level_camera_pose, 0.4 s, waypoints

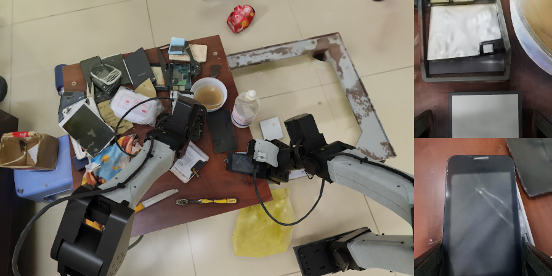R 147 735 171, -61 79 6, 14 3 99, 61. L -63 752 313, 2 80 60, 100 1 -5, 78. Camera 768, 1 95 32, 100 -1 0
R537684293439579506514503599061 L484688328502580560600501495078

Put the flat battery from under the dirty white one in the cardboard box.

R537684293439579506514503599043 L485688329502580560600501494074
